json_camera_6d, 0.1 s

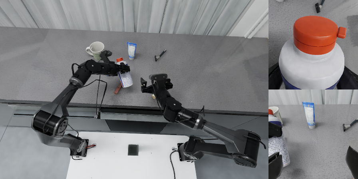R 84 -51 707, -26 -59 76, 96 -14 22, 88. L -61 -105 785, 62 -7 79, 78 -8 -62, 63. Camera 795, 2 -48 -88
{"right": {"position": [0.084, -0.051, 0.707], "rotation": [0.022, -0.794, -0.608, 0.965, -0.143, 0.221], "gripper": 0.088}, "left": {"position": [-0.061, -0.105, 0.785], "rotation": [-0.105, -0.994, -0.004, 0.781, -0.080, -0.619], "gripper": 0.063}}

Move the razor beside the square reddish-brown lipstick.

{"right": {"position": [0.100, -0.063, 0.747], "rotation": [0.027, -0.829, -0.558, 0.983, -0.079, 0.165], "gripper": 0.077}, "left": {"position": [-0.074, -0.134, 0.778], "rotation": [-0.228, -0.970, -0.081, 0.750, -0.122, -0.650], "gripper": 0.022}}
